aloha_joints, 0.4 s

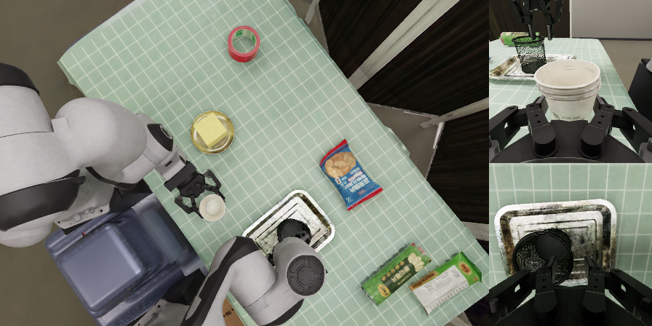R joints 10 -5 -3 -155 -1 150 49, 402 -203 113, 0 0 -100, -100 -6 0, 40. L joints -24 18 12 -162 -111 107 134, 288 -6 58, 14 -93 -34, -99 -15 -1, 62. Camera 391 -19 1036, 5 7 -100, 84 -54 0
[-0.413, 0.320, 0.212, -2.827, -1.930, 1.860, 2.334, 0.73, 0.176, -0.093, -0.057, -2.709, -0.015, 2.619, 0.853, 0.47]

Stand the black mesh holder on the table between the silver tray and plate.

[-0.413, 0.314, 0.213, -2.830, -1.926, 1.862, 2.328, 0.72, 0.176, -0.054, -0.058, -2.711, -0.007, 2.660, 0.845, 0.47]
